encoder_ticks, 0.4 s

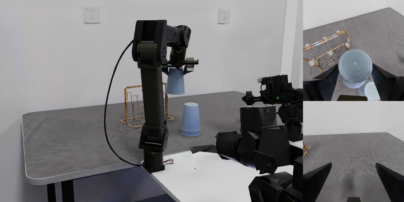R joints 2 1 1 -11 5 3, 239 -313 121, 97 -4 -24, -5 -100 -4, 94. L joints -46 78 75 -37 -16 -13, 316 53 250, 69 -33 -65, -42 -91 1, 64. Camera -806 684 449, 88 -41 -24, -42 -91 0
2075,2060,2059,1925,2102,2085,94,1526,2939,2899,1632,1863,1897,64

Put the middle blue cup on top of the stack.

2075,2060,2059,1925,2102,2085,94,1457,2882,2828,1657,1896,1926,50
